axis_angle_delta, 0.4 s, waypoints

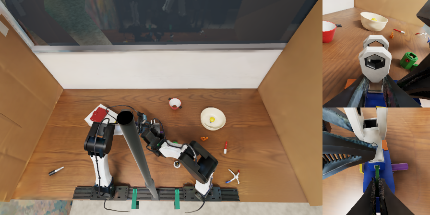R 325 15 73, 68 12 -72, 12 -99 -5, 9. L 377 34 92, 10 -96 -26, -96 -16 23, 18. Camera -91 -44 1017, 55 2 -83, 1 -100 -1

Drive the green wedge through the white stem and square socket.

right position: 1.1 0.1 -0.6; rotation: 0.06 -1.00 -0.06 3.6; gripper: 0.0
left position: 0.0 0.0 0.0; rotation: -0.65 -0.10 -0.75 0.3; gripper: 0.0
